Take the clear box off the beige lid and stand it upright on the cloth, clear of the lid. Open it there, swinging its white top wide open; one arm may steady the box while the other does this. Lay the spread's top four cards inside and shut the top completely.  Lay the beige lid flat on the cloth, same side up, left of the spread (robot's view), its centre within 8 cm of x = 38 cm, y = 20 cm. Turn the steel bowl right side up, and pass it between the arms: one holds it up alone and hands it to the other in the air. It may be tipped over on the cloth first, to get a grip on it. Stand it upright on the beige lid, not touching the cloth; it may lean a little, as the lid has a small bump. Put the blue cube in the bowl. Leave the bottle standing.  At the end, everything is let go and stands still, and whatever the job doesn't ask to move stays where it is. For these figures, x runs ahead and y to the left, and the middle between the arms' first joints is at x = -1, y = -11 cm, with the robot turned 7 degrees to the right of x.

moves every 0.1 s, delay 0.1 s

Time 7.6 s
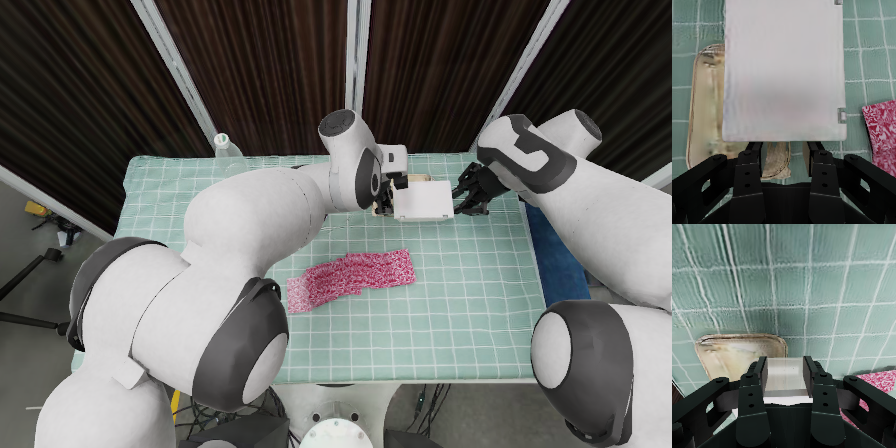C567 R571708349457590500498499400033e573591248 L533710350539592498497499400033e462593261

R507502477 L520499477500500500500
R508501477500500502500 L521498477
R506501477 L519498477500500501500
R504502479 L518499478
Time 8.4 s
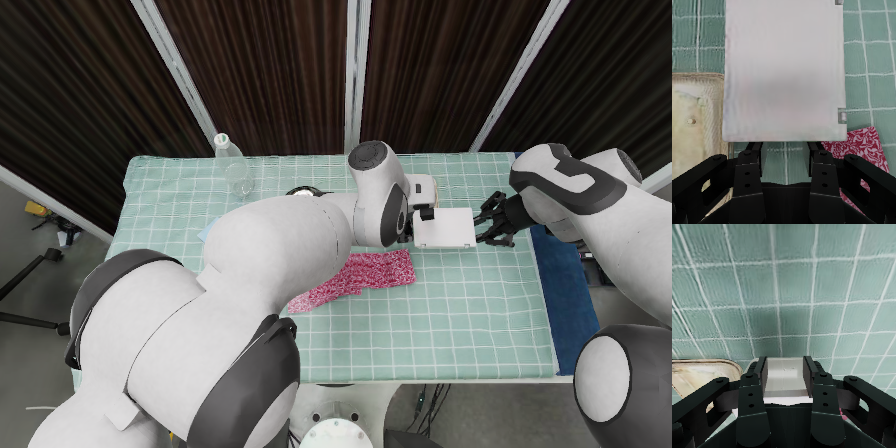C567 R583709330454589501497500400033e577583240 L545711331536593498497499400033e467587254

R506501477 L520498476500500501500
R505501479 L518499478
R508500478500500502500 L521497477
R506501477 L520498476501500500500
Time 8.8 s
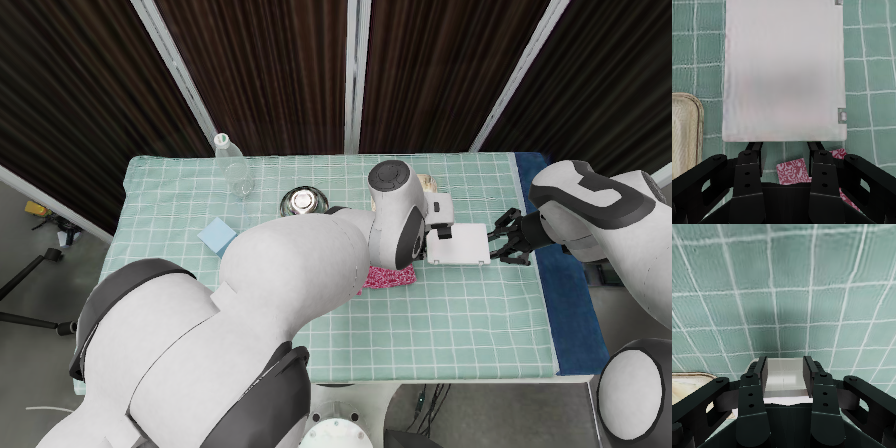C567 R589710321453588501496500400033e579580236 L551711323535594498496499400033e469585250

R505502479500500502500 L518499478
R507502478501500503500 L521499477501500500500
R504503481 L517501480500500501500
R504504479 L518501478
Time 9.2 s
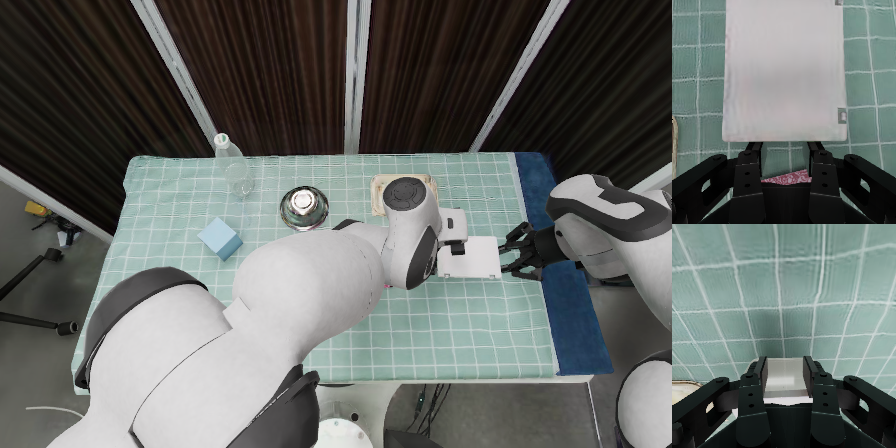C567 R595711312452588502496500400033e581578233 L556711314534594498496500400033e472584247

R504504484500500502500 L517502483
R499506490 L513504488
R497506492 L510504491
R498507494 L511505493
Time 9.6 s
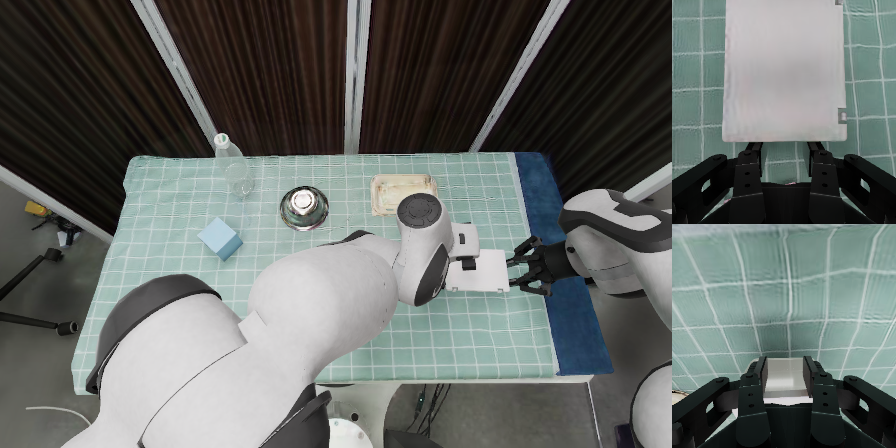C567 R598713306451587502496500400033e582577231 L560713308532595498496499400033e474584245

R497506496 L510505495
R496507497 L509506495
R495505499 L508503497
R494504500 L508502498
